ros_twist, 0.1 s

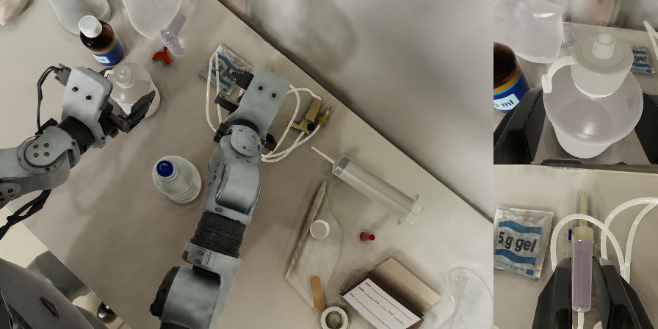R 388 57 16, 59 37 -72, 29 -93 -25, 14. L 273 187 74, 89 14 -44, 16 -99 0, 60. Camera 225 -96 746, 11 12 -99, 69 -73 -1

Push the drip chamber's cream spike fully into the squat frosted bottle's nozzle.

right_twist: {linear: {x: 0.000, y: 0.000, z: 0.000}, angular: {x: 0.00, y: 0.00, z: 0.00}}
right_gripper: {position: 0.000}
left_twist: {linear: {x: -0.001, y: 0.000, z: -0.006}, angular: {x: 0.00, y: 0.00, z: 0.00}}
left_gripper: {position: 0.042}
